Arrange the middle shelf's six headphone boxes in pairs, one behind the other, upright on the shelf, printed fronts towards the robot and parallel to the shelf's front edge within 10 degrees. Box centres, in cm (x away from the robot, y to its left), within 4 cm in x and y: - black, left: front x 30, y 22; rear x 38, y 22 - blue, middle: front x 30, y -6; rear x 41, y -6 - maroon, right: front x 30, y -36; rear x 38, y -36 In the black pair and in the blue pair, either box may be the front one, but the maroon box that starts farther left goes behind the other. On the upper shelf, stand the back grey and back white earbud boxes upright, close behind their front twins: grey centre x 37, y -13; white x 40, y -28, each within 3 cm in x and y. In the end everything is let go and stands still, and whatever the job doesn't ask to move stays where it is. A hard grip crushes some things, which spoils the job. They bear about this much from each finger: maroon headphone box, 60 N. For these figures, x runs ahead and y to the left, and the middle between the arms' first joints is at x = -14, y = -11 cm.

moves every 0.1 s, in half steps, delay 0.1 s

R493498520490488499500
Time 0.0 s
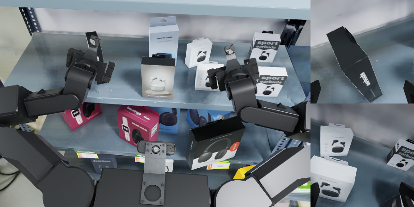C549 R559647420502536593594468511099e627642354 L450647428504535593594530484099e378643369

R487498541482476495500
R500486558482478501500
R508492560476478502500e507502490
R508488562478480501494e500492498
R510482561480482499494
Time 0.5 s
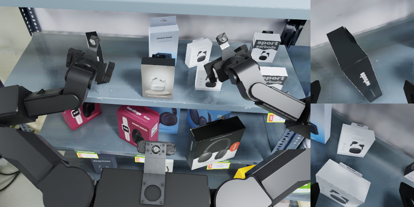C549 R555647431480554582586469541095e627644355 L450647428504535593594530484099e378643369

R502484564480478499494
R494486563480476501500
R492492563478476501500
R496498562478478499500
R496506566478478499500
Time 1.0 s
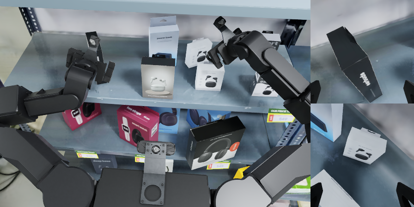C549 R553646442465567565572475564092e623641360 L450647428504535593594530484099e378643369

R492514565476476500500
R494524567476478500500e447476554
R494536569474478498500e440476556
R502536564476482494506
R498512556482486499506
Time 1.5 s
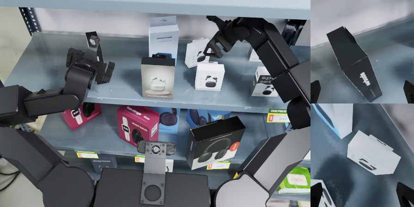C549 R550652455454579540552487585093e611638372 L450647428504535593594530484099e378643369

R499516544484490501500
R502514532490498501500e461474519
R502520526490496501500e463472516
R507516520491494493500
R495498522496496498500
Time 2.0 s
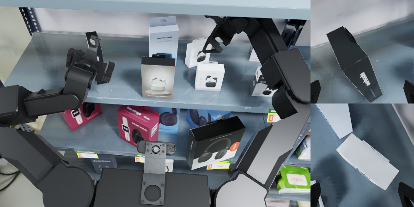C549 R550655461451583528544495590096e600634380 L450647428504535593594530484099e378643369

R493504518494494498500
R495510518492494499500e453482521
R495510520494496498500e451482521
R505514520493498492500
R499496512
